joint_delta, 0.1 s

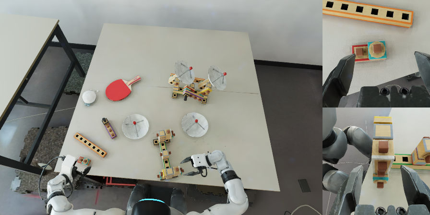R joints -65 -75 81 14 63 -23 81, 230 -121 144, -25 83 -50, 96 29 0, 51. L joints -26 99 -82 30 -99 -17 -48, 231 392 65, 68 -24 -69, -29 -96 5, 83. Camera 65 -12 1050, 47 2 -88, 6 -100 1

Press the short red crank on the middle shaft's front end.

R500500500500500500500501 L490478502552505520500501
